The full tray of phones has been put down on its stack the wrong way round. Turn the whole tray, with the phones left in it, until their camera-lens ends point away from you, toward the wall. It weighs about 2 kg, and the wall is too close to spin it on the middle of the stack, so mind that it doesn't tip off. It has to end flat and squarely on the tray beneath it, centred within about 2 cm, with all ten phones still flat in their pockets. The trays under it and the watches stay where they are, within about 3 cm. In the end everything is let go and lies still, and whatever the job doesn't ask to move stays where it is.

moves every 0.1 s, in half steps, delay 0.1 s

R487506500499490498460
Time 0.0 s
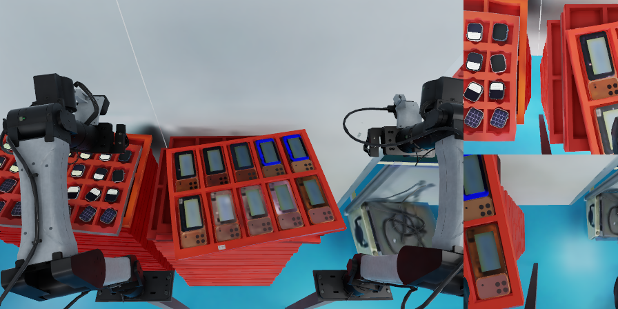C557 R599645352502589545600498499098 L422643353504588548600496499098

R475512501497482495460
R449526502494468492460
R432532503493456490469
R449522504496466491479
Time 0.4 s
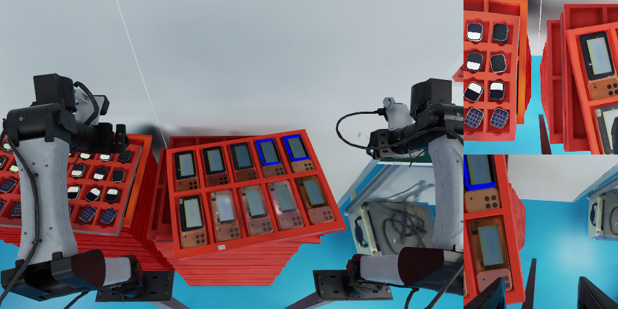C557 R592649352498592540599497512035 L422643353504588548600496499098

R448520506501466490494
R443524508501466490500
R440526507501466490500
R436524506501466490500
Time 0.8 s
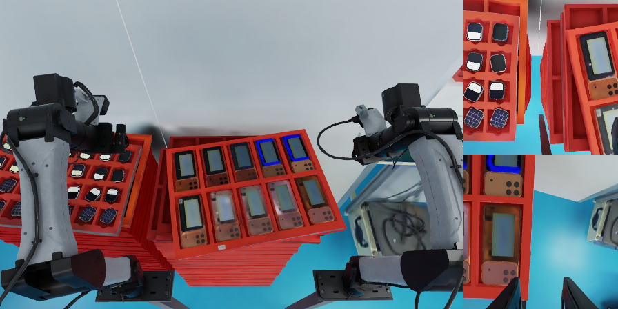C557 R582655352494593536595494530029 L422643353504588548600496499098

R435526510501464490500
R439526509500466492500
R438532511498466491500
R434538512496464491500
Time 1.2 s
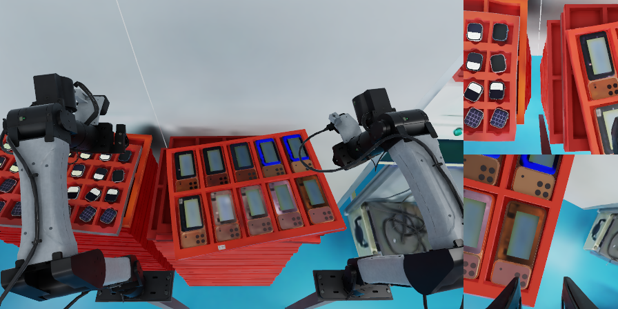C557 R572659351492594533588491547029 L422643353504588548600496499098

R438534511496466491500
R435536510496466491500
R433538509496464491500
R437534509498466491500
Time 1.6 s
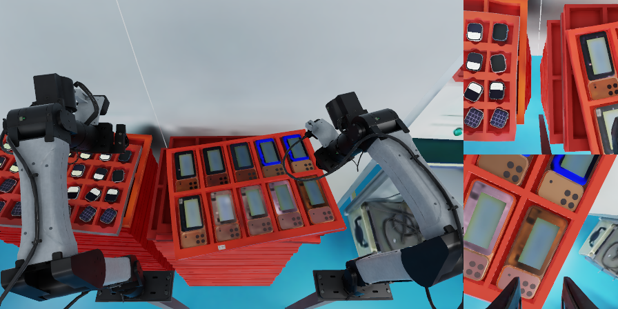C557 R561665352490595528578490562029 L422643353504588548600496499098

R435538508496464491500
R433538509496462491500
R437536509496466491500
R433536509496464493500
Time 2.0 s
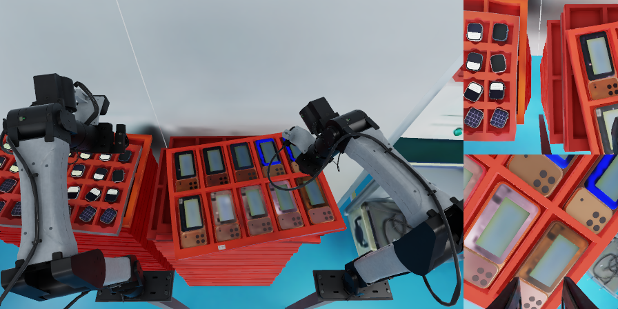C557 R550672352490597522564490576029 L422643353504588548600496499098

R428534510498462493500
R433526509500464494500
R428526512500462494500
R427526514500460494500
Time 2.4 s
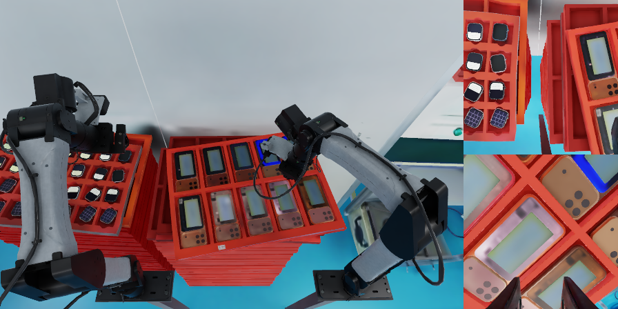C557 R541680352491598516550491586029 L422643353504588548600496499098

R431522513499464496500
R430528511497462495500
R429532508497460495500
R433528507497464495500
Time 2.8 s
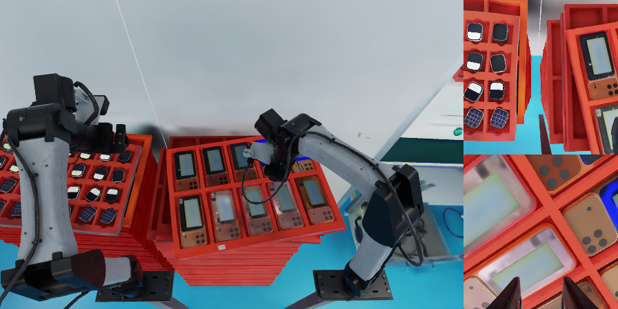C557 R530685353492599512533491594029 L422643353504588548600496499098

R436530504495462494500
R444526505495464494500
R451522504497466495500
R463518498495472494500
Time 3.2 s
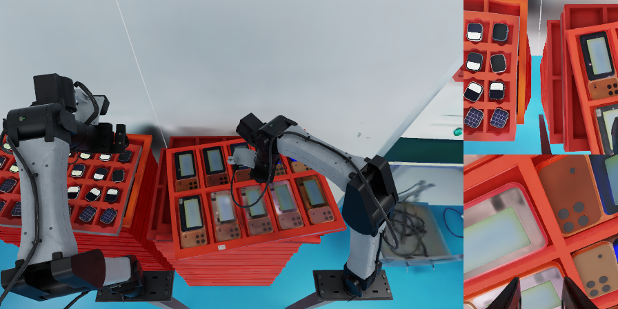C557 R521691354494599509517492598029 L422643353504588548600496499098

R470516495495472494500
R474512497495472494500
R478512496493472494500
R481512494493474494500
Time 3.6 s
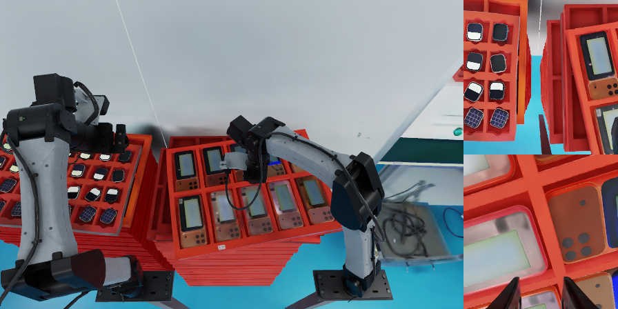C557 R516694355494600508505493600029 L422643353504588548600496499098

R484512491492476493500
R489508488493480494500
R489508488492472491500
R491508489489462488500
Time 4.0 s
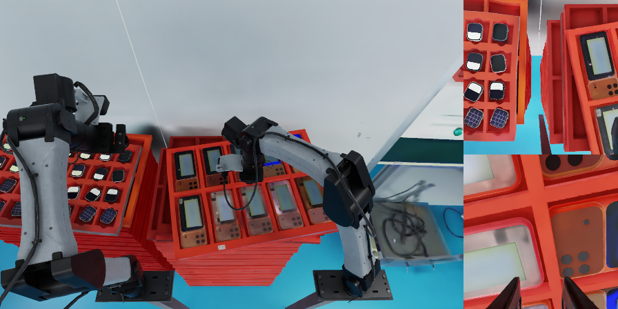C557 R514696355495600506496494600029 L422643353504588548600496499098

R490508491488464490500
R498508487490474491500
R505504483492484493500
R505500485493490494500
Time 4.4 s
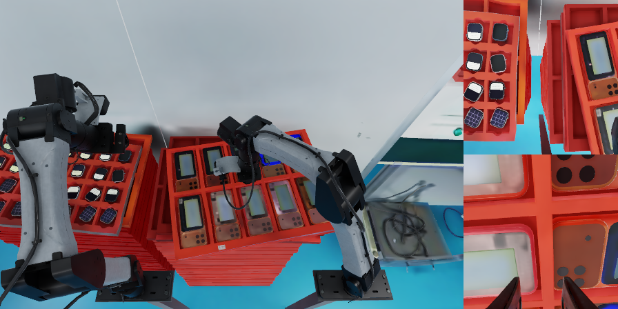C557 R513697356498600503484497599029 L422643353504588548600496499098

R502500486493492496500
R502500486495492496500
R501500490495494496500
R500502492
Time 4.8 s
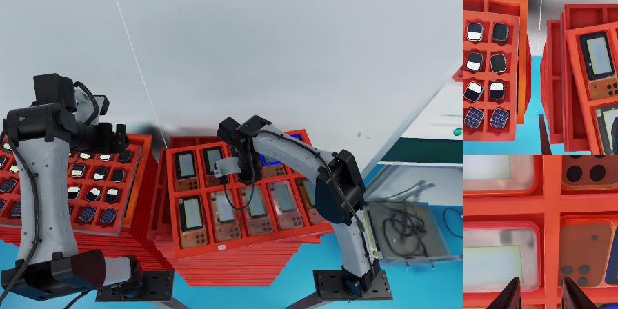C557 R513696355499600502481498598029 L422643353504588548600496499098

R499502496
hold
hold
hold
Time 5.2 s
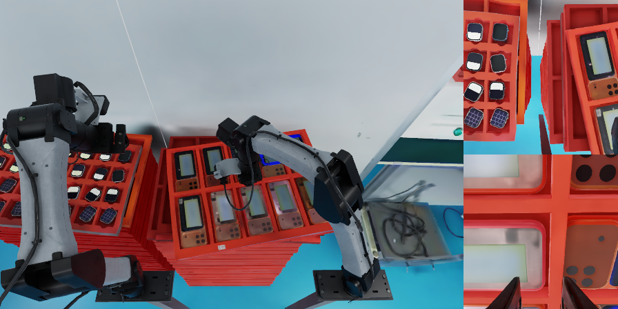C557 R514697354500600500480500598029 L422643353504588548600496499098

hold
R499504504
R500510506
R502510507
R504514509
R502518513
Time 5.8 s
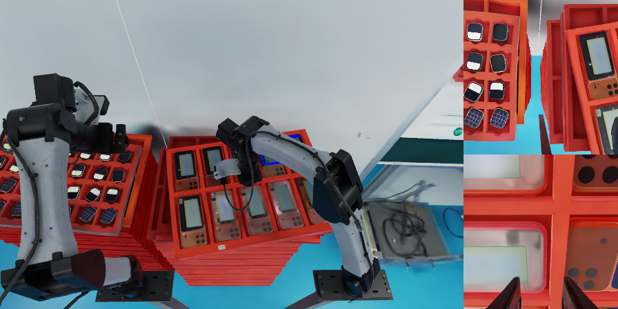C557 R513697354500600500480500598029 L422643353504588548600496499098

R505518512
R505522512
R507524510
R509524511
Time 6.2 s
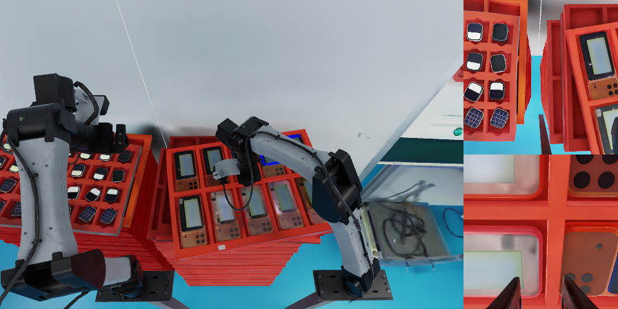C557 R512698355499600501479499598029 L422643353504588548600496499098

R511526512
R513526514
R513524512
R512526510
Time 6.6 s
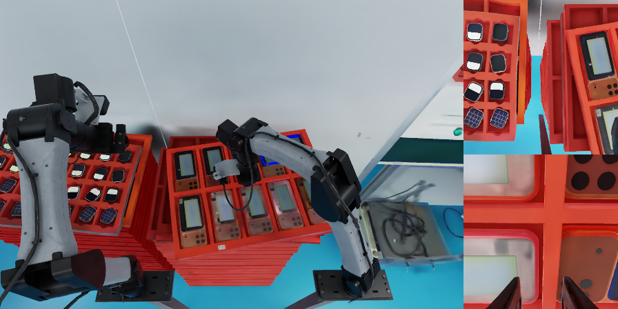C557 R513700356499600500479499598029 L422643353504588548600496499098

R510528507
R508526507
R508528507
R508528507
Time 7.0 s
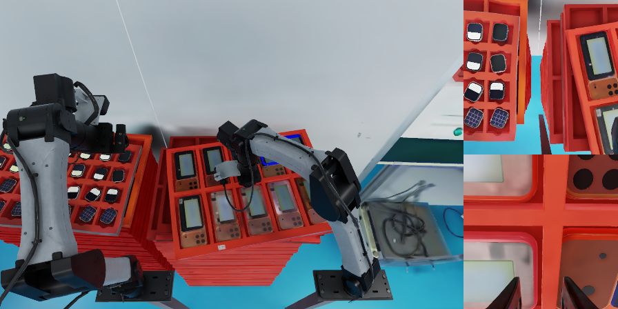C557 R513702356499600500479500598029 L422643353504588548600496499098

R508526507
R508526507
R508524507
R511524505
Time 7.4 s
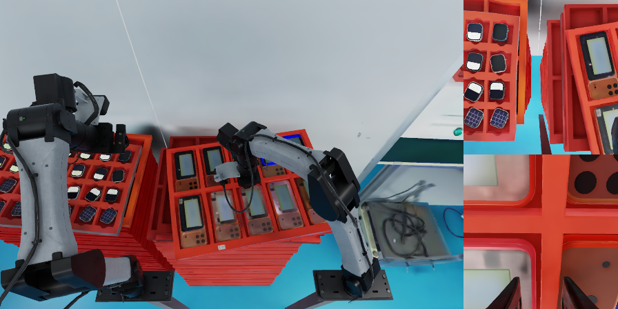C557 R513705356499600500479499598029 L422643353504588548600496499098

R511524505
R509526505
R508526507
R511530505
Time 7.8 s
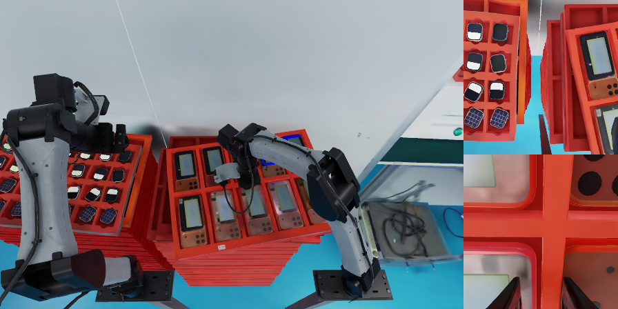C557 R513706356499600500479500598029 L422643353504588548600496499098

R500500500500500500500
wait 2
R500502506
R501502504502502501485
R503502505502502501485
R503506503502502501492
R504510501
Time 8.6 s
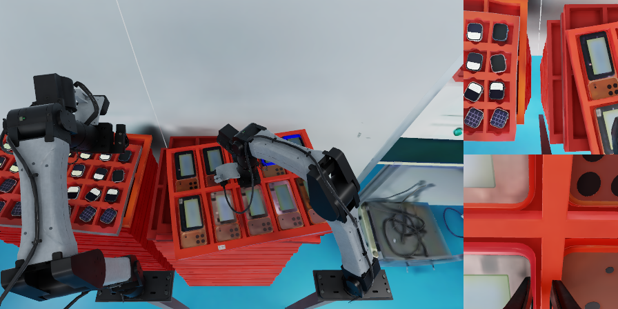C557 R513706356499600501479499598014 L422643353504588548600496499098

R504510499500500500486
R507510498498500499486
R508508494
R506508493
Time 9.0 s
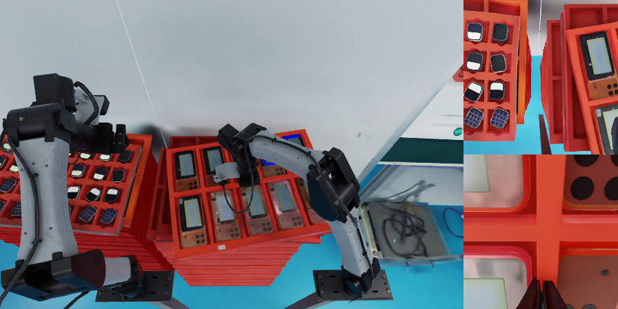C557 R512706357498600501479498598004 L422643353504588548600496499098

R506508493
R501484502503502503498
R495460511507504506498
R495460509507504506498
R495462509507502506498
R495462509507502506498
R495462509507502506498
R495462509507502506498
R495462509507502506498
R495462509507502506498
R495462509507502506498
R495464509507502506498
R495464509507502506498
R495464509507500506498
R495466509507500506498
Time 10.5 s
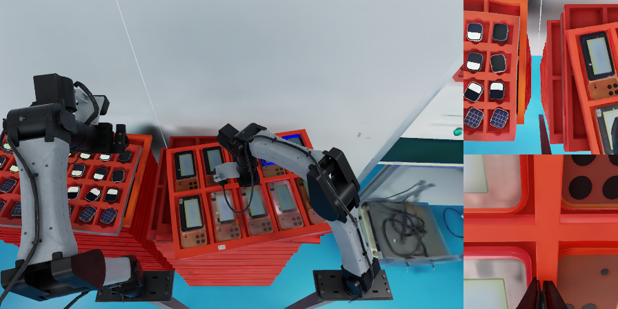C557 R512706357498600501480499598004 L422643353504588548600496499098

R495468509507500506498
R495472509507500504498
R494474507507500504498
R495478503507500504498
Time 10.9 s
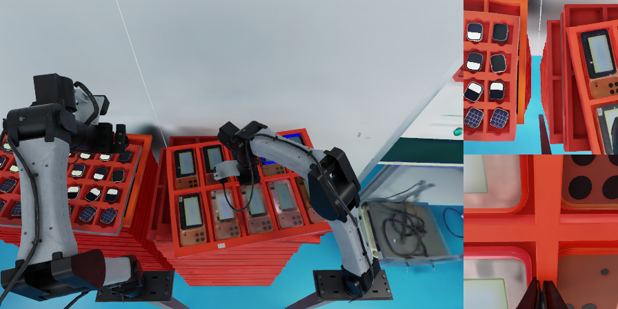C557 R512704358497600501481498598004 L422643353504588548600496499098

R497480503506500502498
R498482501506500502498
R499482502
R499484502
R499490504
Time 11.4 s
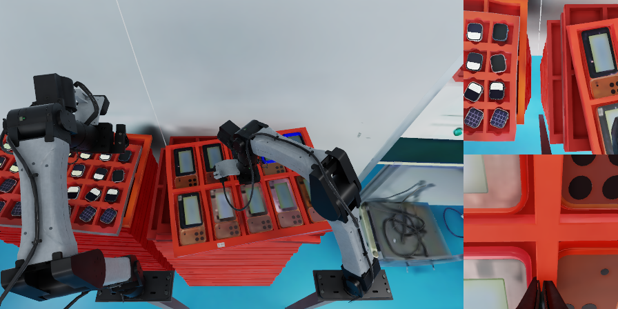C557 R512702358496600503481497598004 L422643353504588548600496499098

hold
R499506502
R500510500
R500498492498502499498
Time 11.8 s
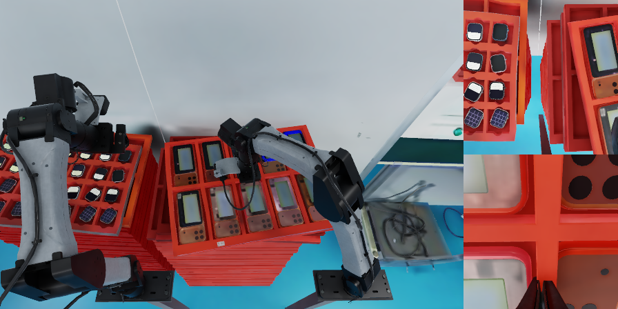C557 R512701358496600504481495598004 L422643353504588548600496499098

R501488484496504499498
R497482476497512497498
R492476471495518496498
R485476466496530499498
R479480467496538501498
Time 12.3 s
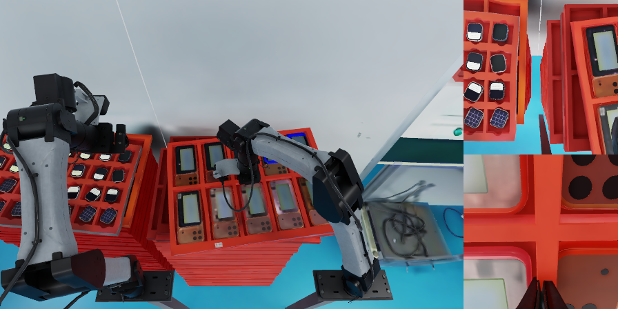C557 R512699355499600502487497599004 L422643353504588548600496499098

R477488466496548501498
R479492465496556499498
R482496461494560498498
R483498459494562498498
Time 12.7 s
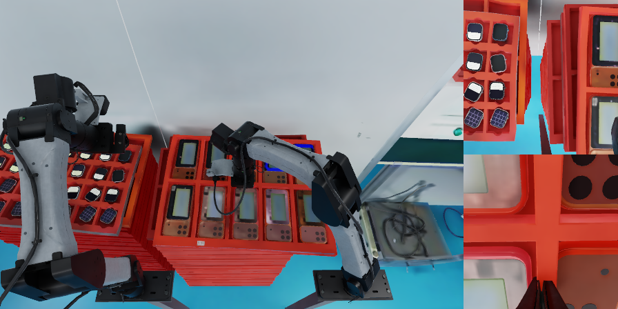C557 R508698351499600503510497599004 L422643353504588548600496499098

R483498459496562499498
R483500458496562499498
R485500460496562499498
R487500459496564501498
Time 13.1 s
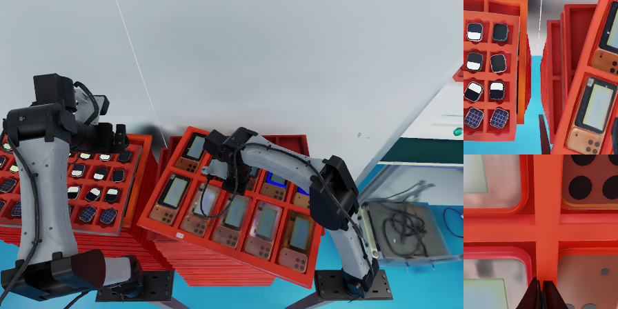C557 R504698346500600503538497592004 L422643353504588548600496499098

R490500462496564501498
R492500464496564499498
R495504467494564498498
R496508470494562498498
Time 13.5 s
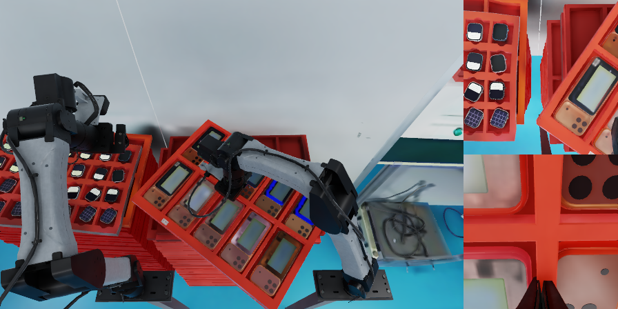C557 R502697342500600505564496577004 L422643353504588548600496499098

R499508475494562498498
R501508482494562498498
R507508490494562498498
R509508496494562498498
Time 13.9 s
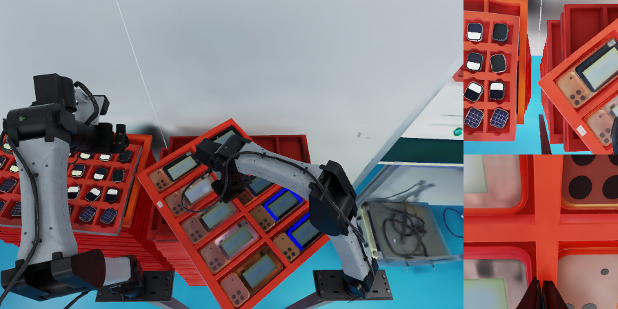C557 R501697341501600504583497555004 L422643353504588548600496499098

R516508503494562498498
R522508509494562498498
R534508512494562498498
R546510514494562498498
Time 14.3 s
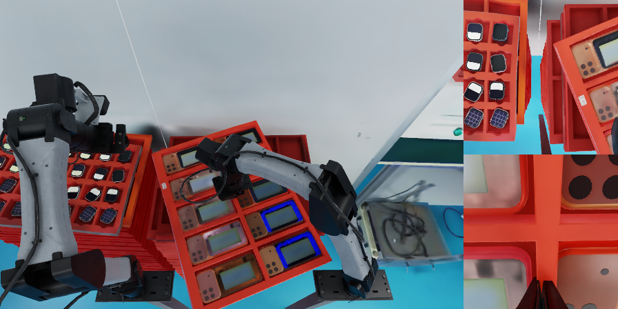C557 R502697342503600504595496530004 L422643353504588548600496499098

R558512509494562498498
R565512500494562498498
R563512491494560498498
R556514487494560500498
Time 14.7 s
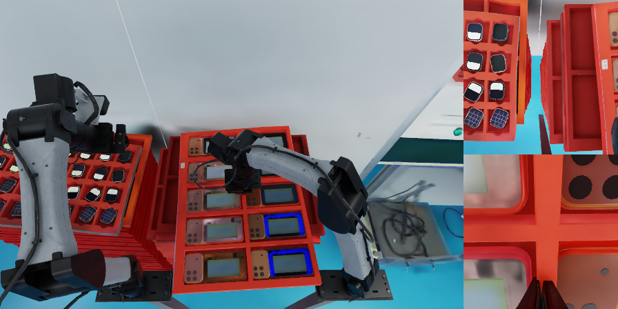C557 R512697345505600503600495499004 L422643353504588548600496499098

R545516482496560501498
R534518477495560503498
R521520473495560503498
R512522468493560502498
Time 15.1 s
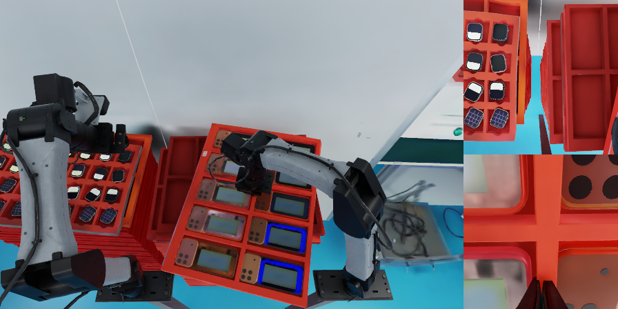C557 R519696343506600502596495471004 L422643353504588548600496499098

R501524469494562500498
R494524471494562500498
R484524477494562500498
R479522479493560502498
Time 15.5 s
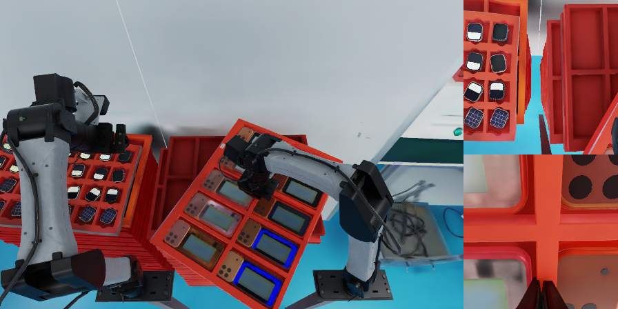C557 R520696340506600501583496444004 L422643353504588548600496499098

R476530489493560502498
R476536497493562502498
R473544513496556501498
R470552524496550501498
